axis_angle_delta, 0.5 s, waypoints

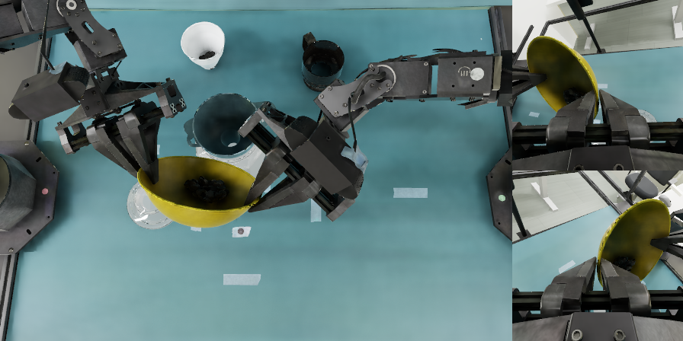R -54 14 240, -53 68 -51, 61 72 33, 3. L -22 145 245, -78 -35 -51, -20 93 -32, 2. Camera -168 -15 779, 28 5 -96, 2 -100 -4

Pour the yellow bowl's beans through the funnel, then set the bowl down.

right position: 0.5 -0.1 -0.4; rotation: -0.05 1.00 -0.01 3.1; gripper: 0.0
left position: 0.5 -0.4 -0.3; rotation: 0.24 0.97 -0.10 3.3; gripper: 0.0
